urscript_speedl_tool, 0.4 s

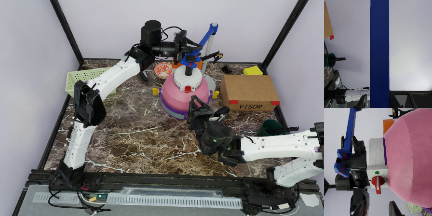R 115 568 416, -18 -1 98, -10 99 -1, 28. L 139 489 594, 100 1 -6, 1 -100 2, 25. Camera 863, 0 83 56, 100 0 0

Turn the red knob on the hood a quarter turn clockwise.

speedl(in_tool([0.067, -0.004, -0.049, 0.02, 0.00, 0.00]), a=5) # right
rq_move(87) # right
speedl(in_tool([-0.015, -0.003, 0.007, 0.02, -0.04, -0.04]), a=5) # left
rq_move(70) # left
